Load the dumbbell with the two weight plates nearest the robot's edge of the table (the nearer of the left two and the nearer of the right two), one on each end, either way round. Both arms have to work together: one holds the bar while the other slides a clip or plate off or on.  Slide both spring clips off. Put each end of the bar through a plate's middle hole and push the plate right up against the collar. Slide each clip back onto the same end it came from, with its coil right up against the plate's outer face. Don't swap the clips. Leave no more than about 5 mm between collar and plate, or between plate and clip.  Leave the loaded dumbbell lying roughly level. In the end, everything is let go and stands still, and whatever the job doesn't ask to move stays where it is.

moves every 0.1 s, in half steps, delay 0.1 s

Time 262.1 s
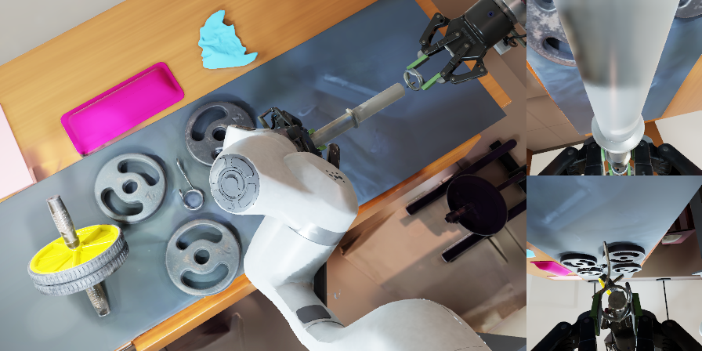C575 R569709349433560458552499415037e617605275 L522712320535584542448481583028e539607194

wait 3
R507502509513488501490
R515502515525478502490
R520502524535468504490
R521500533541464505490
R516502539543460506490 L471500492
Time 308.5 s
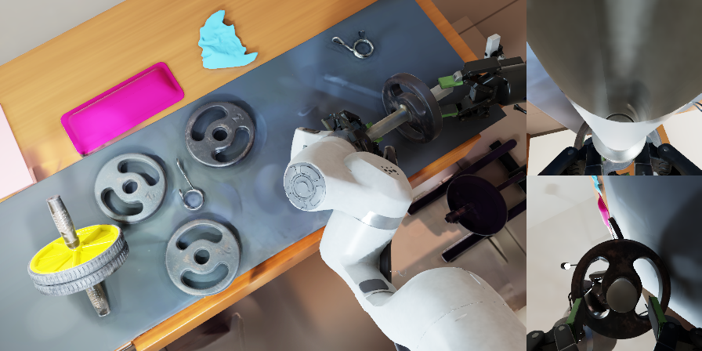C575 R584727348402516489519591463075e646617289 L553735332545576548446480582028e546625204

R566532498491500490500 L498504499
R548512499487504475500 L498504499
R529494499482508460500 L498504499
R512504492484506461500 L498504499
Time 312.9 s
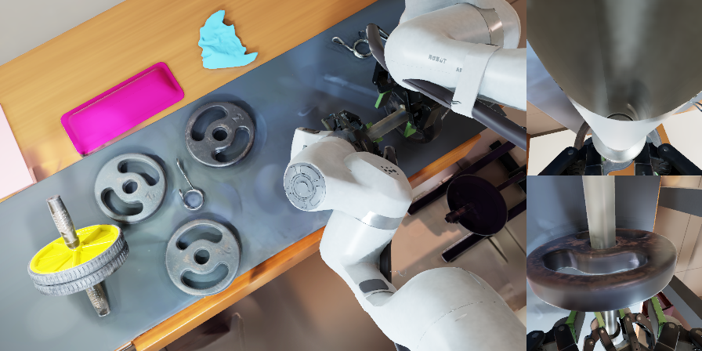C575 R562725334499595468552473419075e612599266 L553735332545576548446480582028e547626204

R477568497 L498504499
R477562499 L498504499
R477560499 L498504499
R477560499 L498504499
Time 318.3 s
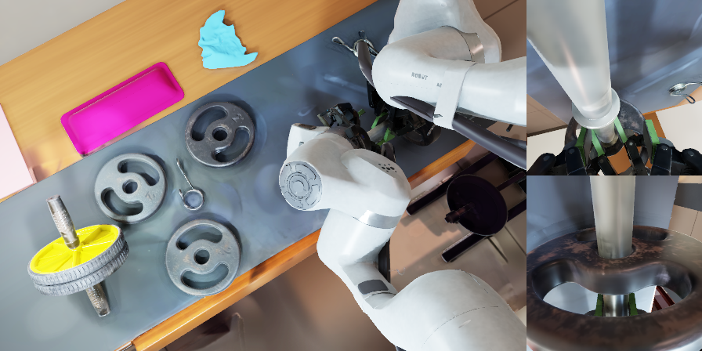C575 R558734332498595469552475418028e609602267 L551729333544575550446478581069e547622202

R500488511 L440434418472506534509
R500488511 L427444412469504537500
R501488509 L417458410472504536500
R501490509 L416476412473502532500
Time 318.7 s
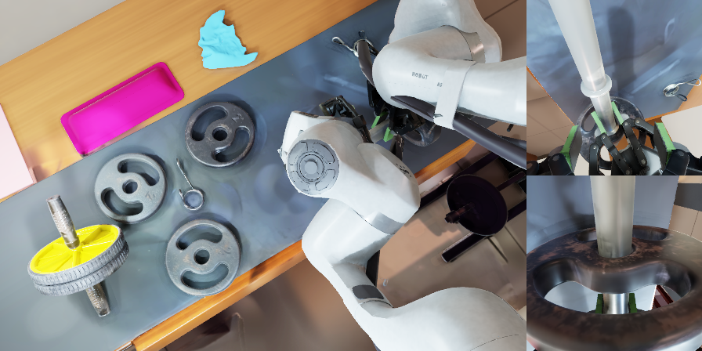C575 R559733332498595469552475418028e609602267 L544718327533585541453477585083e548615196

R501492509 L410490409475502528500
R499494506 L407498408475502528500
R498496504 L402498404475502528500
R497498501 L424500418481500520500
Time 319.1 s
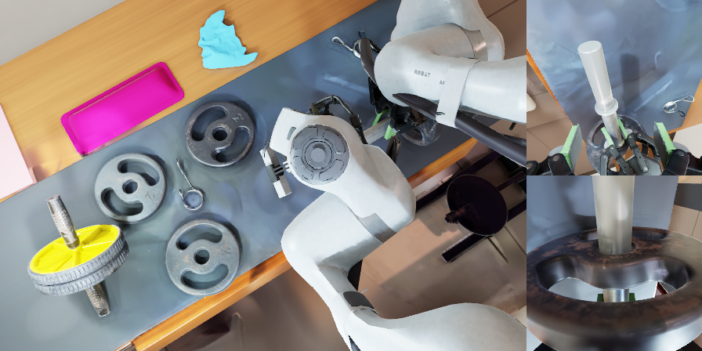C575 R559733333497595470552475418028e609601267 L532715320520592533459477588083e549612192

L425502416481500518500
L420506411481500520500
L408508404477502523500
L425508416481500518500
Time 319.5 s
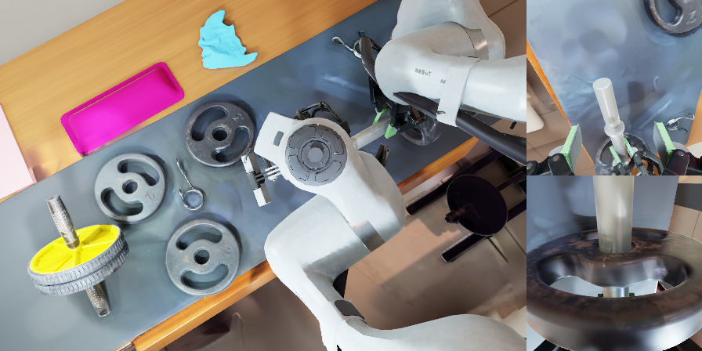C575 R559732333497595470551476418028e610601267 L522714313510596528463478590083e550610190

L425510416481500518500
L422514412481500518500
L412516406478500521500
L428516415480500515500
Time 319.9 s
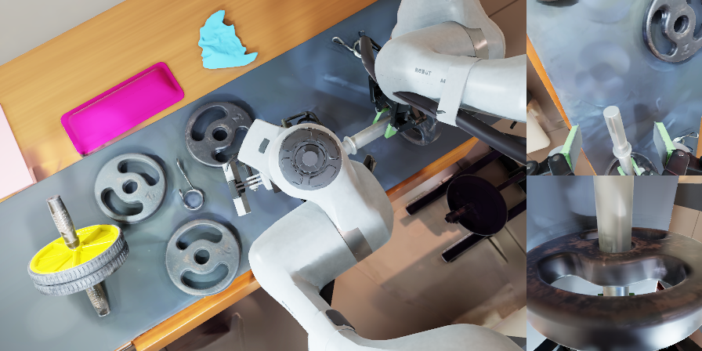C575 R559732333497595470552476418028e610601267 L512713307501597522466479592083e551609188

L424518413481500518500
L420522411481502520500
L409526407479504524500
L424524418481504518500
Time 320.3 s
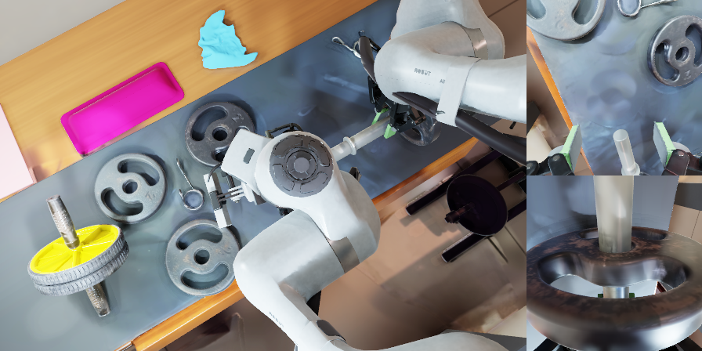C575 R558732333497595470552475418028e610601267 L503713300493598517468481593083e551608187

L420530418481504520500
R504502502 L413534415479506524500
R504502502 L402538410478506530500
R504502502 L414536422480506526500
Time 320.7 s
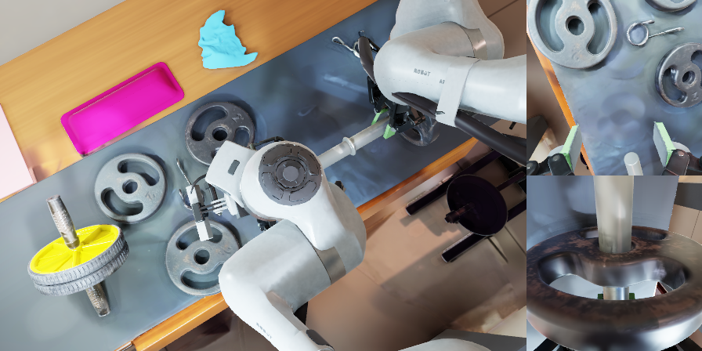C575 R558732333497595470552475418028e609601267 L494715293486598512470485594083e552608186

R504502502 L411542423480506531500
R504502502 L405546422479508534500
R504502502 L395552416477508538500
L410544426480508533500
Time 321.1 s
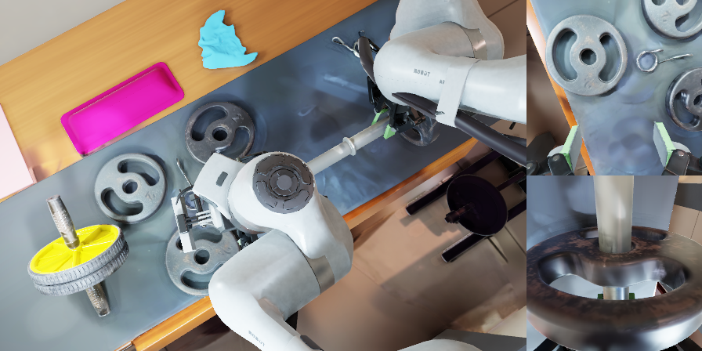C575 R558732333497595470552475418028e609601267 L485718287478597506472488595083e554610187

L410550426478508536500
L413552430477508538500
L415554429477508538500
L425552435479508534500e528548516
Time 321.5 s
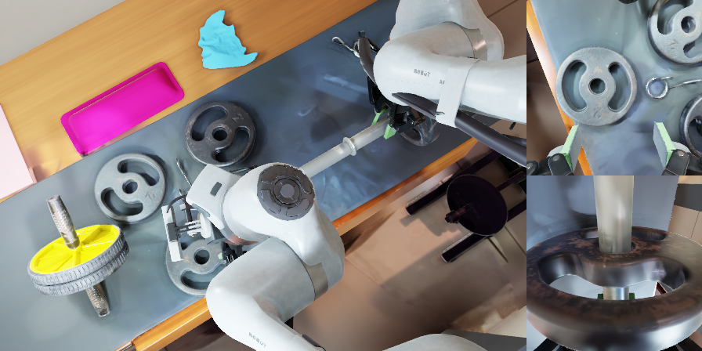C575 R558732333497595470552475418028e609601267 L476723281466594500475491597083e557615189

L436552442480506533500
L446548449481506529500
L452546454483504525500
L454542456485502524500
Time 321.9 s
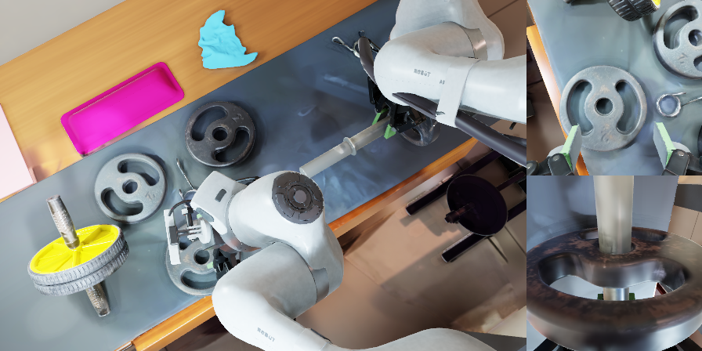C575 R559732333497595470552475418028e609601267 L472729278456590496480494598083e561622190

L456538460486500522500
L458534460486500522500
L459532463487500520500
L460530466487500520500
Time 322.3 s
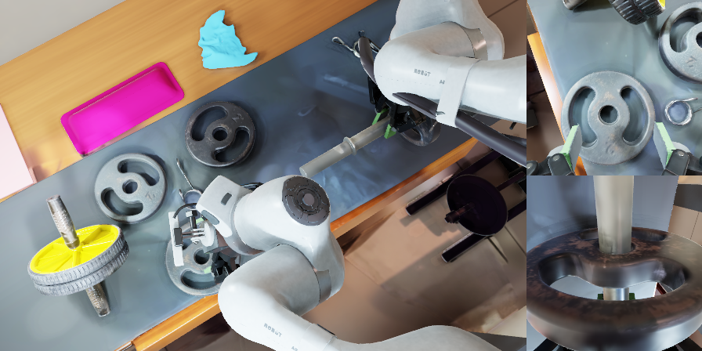C575 R559732333497595470552475418028e610601267 L470732276451587494481497598083e563626191

L461528468488500519500
L463522469490500518500
L464518472492500514500
L466514472493500512500
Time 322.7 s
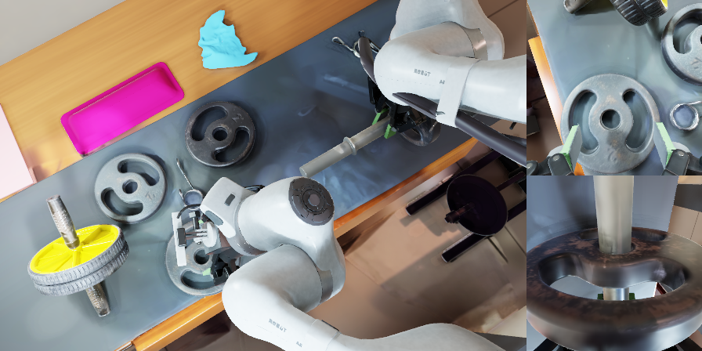C575 R559732333497595470552475418028e610601267 L469735275448585492482498598083e565629192

L469512471493498512500
L471512472492498509500
L471512470492498509500
L472512473492500508500
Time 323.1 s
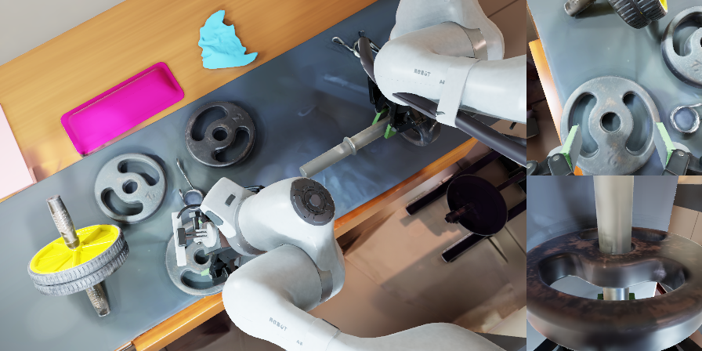C575 R559732333497595470552475418028e609601267 L468735275446584491482498598083e565630192

L479510478495500507500
L487504486
L497500492
L503498497
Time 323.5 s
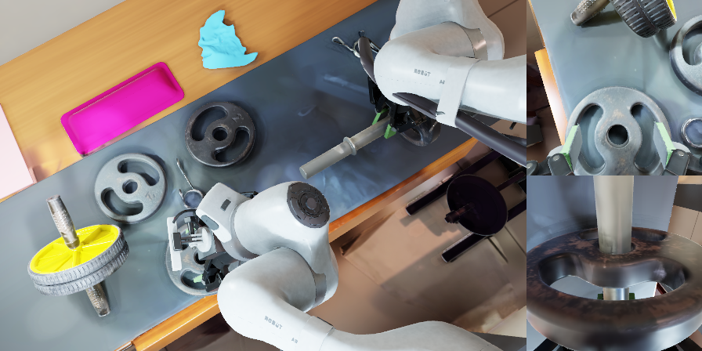C575 R559732333497595470552475418028e609601267 L465737272444582489481501598083e564631193

L504496500
L505496498
L505498498
L505498498
L505498498
L503498499
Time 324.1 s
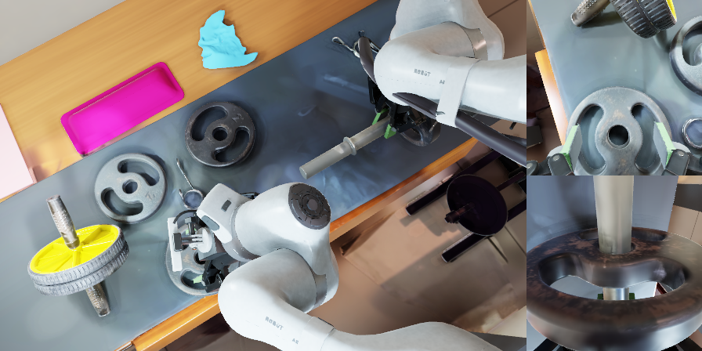C575 R559732333497595470552475418028e609601267 L465737272443582489482501598083e565631193

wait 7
L506508501
L513518501501498498500
L514528502
L518536503
L514536504
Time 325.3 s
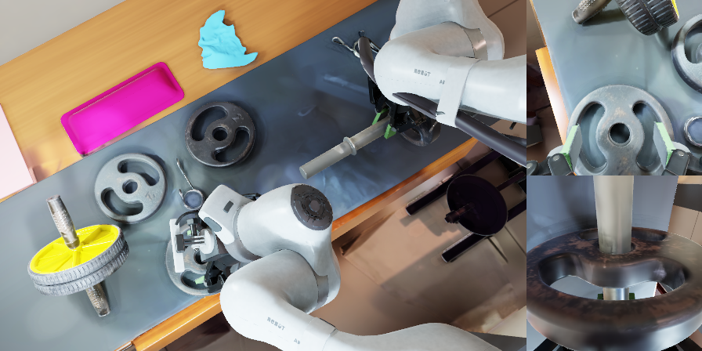C575 R559732333497595470552475418028e609601267 L466738272444582489481501598083e565631193

L508536508
L501536509
L496536509
L492536509
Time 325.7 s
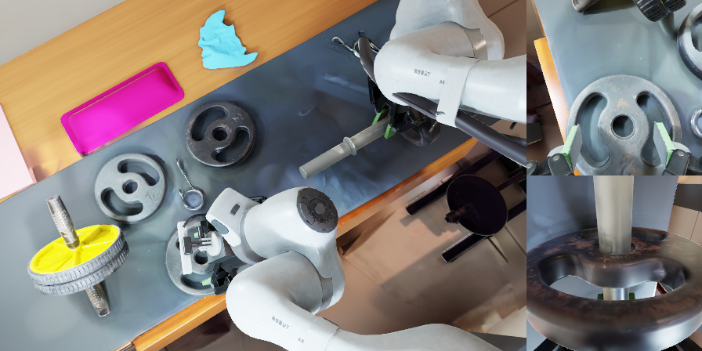C575 R559732333497595470552475418028e609601267 L468741271444582489481501598083e565632193

L491536511
L491534511
L490534513
L492536514
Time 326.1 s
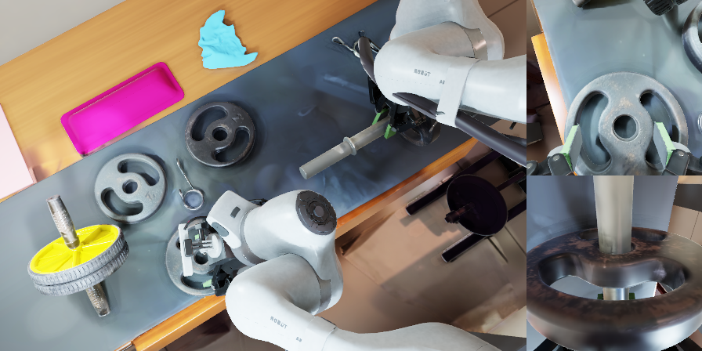C575 R559732333497595470552475418028e609601267 L468744270444582488481501598083e565633194

L491534516
L493530517
L493530517
L493530517
L493530517
L493530517
L493530517
L493530517
L493530517
L493516517
L493502517
L493488517
L493474517
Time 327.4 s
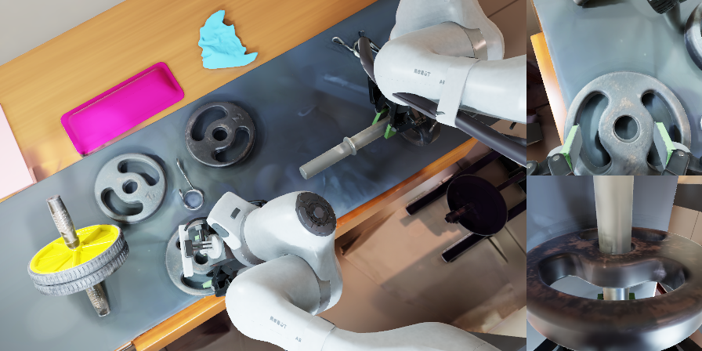C575 R559732333497595470552475418028e609601267 L468744270444582488481501598083e565633194

L496478515
L502488512
L507498505
L506504502
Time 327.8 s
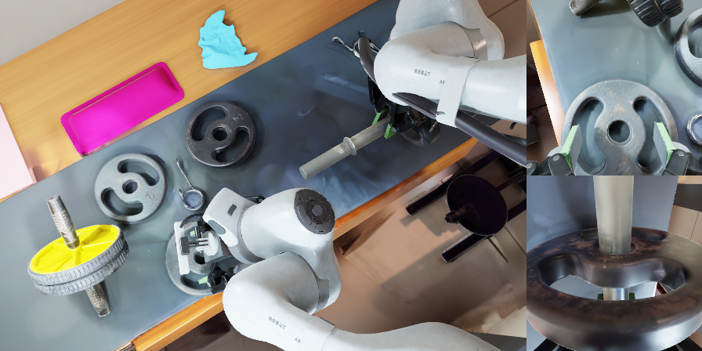C575 R559732333497595470552475418028e609601267 L467741272443582490481499598083e565633194

L505510504
L502514505
L499518506
L498524506
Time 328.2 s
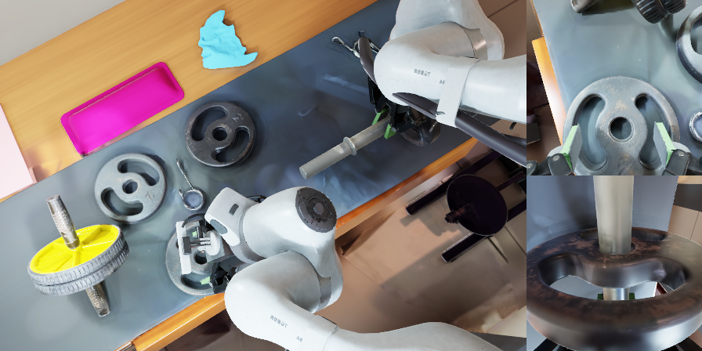C575 R559732333497595470552475418028e609601267 L468741272444582489481500598083e565633193

L498528506
L495532507
L492534508
L490534509
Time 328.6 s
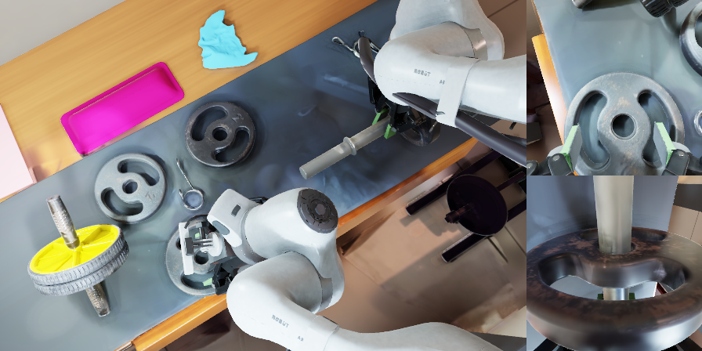C575 R559732333497595470552475418028e609601267 L469743271444582488481501598083e565633194

L488534512
L489534515
L500500500500500500500
hold
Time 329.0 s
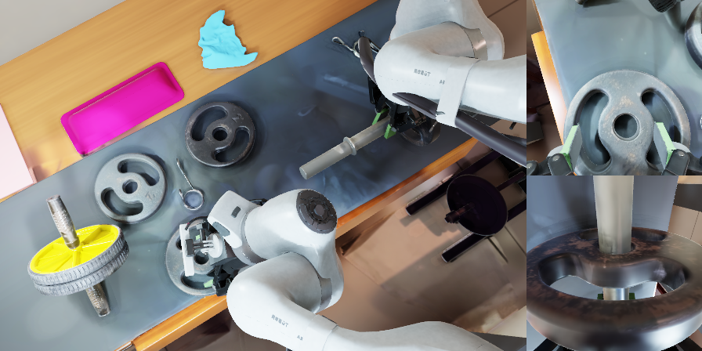C575 R559732333497595470552475418028e609601267 L469744270444582488481502598083e565634194

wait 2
L499496502
L498490504
L495490507
L494492508
L493498510502500501500
L493502512
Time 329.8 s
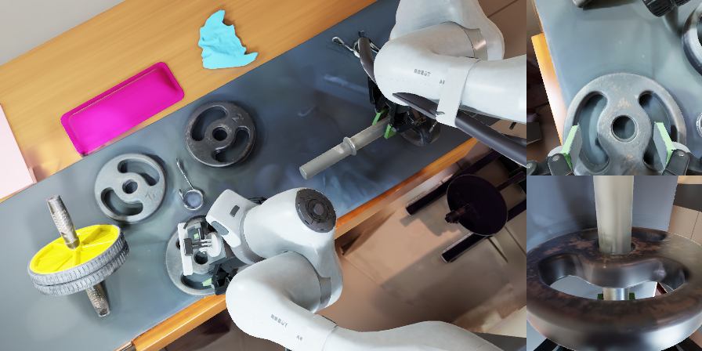C575 R559732333497595470552475418028e609601267 L468743271444582488480501598083e565633194

L493502512
L491502511
L492502509
L492504509
L492504509
L492504509
L492504508
L493504506
L497506503
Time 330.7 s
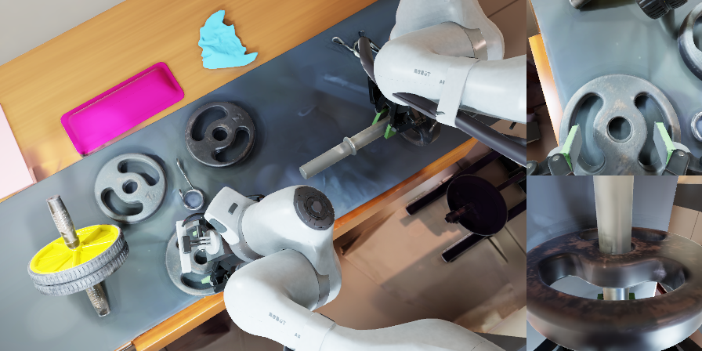C575 R559732333497595470552475418028e609601267 L467743272444582489480500598083e564633195

L497506501
hold
hold
hold
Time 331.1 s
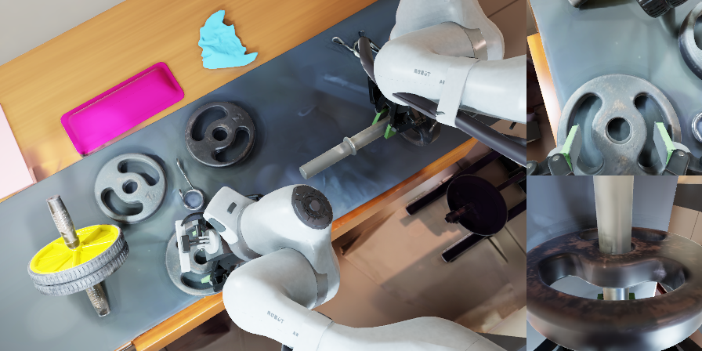C575 R559732333497595470552475418028e609601267 L467744272445582488480501598083e564634195

hold
hold
hold
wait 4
L499502502
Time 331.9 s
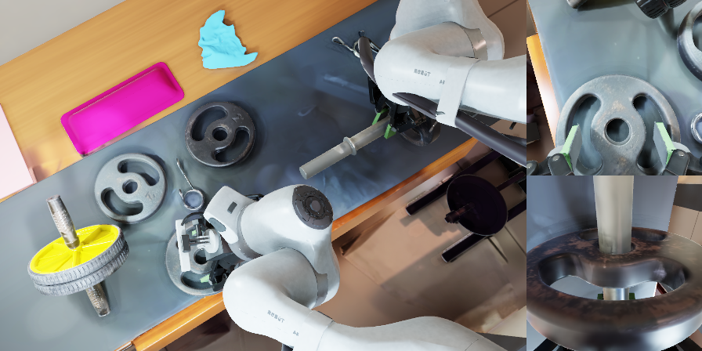C575 R559732333497595470552475418028e609601267 L467744273444582489480500598083e564634195

L498508506
L497512507
L497518507
L498522506
L498522504
L503520499
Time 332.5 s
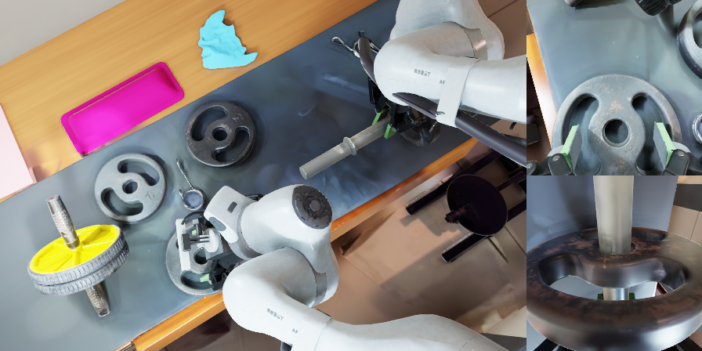C575 R559732333497595470552475418028e609601267 L467746273444582488481501598083e564635196

L504518495
L506512496
L505508498
L503504499
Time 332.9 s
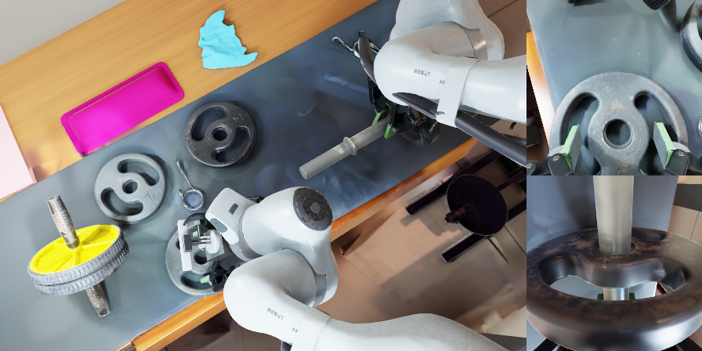C575 R559732333497595470552475418028e609601267 L467748272443581488482502598083e564637197

L503504499
L503504499
L503504499
L503504499
L503504499
L503502499
hold
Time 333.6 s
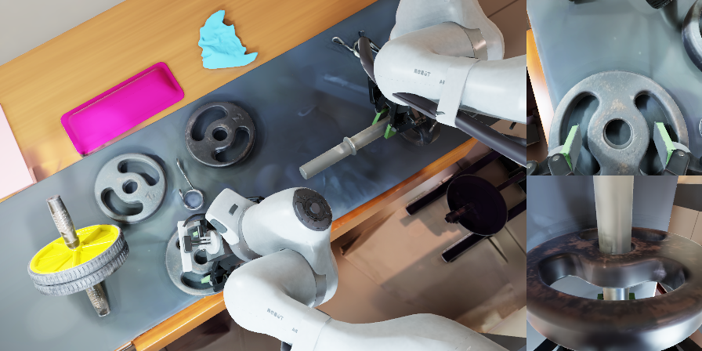C575 R559732333497595470552475418028e609601267 L467748272444582488481501598083e564637197

hold
hold
L501500498500500500460
L501500498500500500460
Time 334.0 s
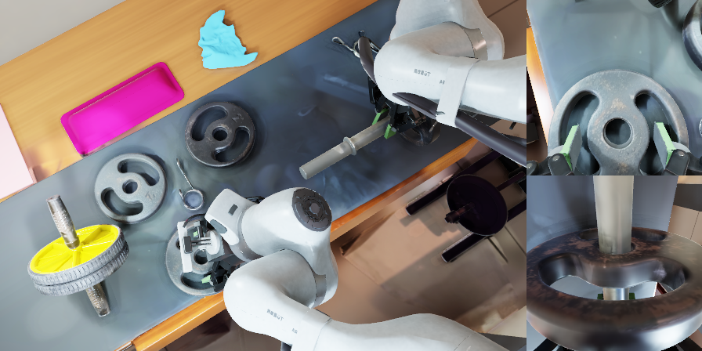C575 R559732333497595470552475418028e609601267 L467748273444582489480500598083e564637197

L501500498500500500460
L502500496500500500460
L502500496500500500460
L502500496500500500460
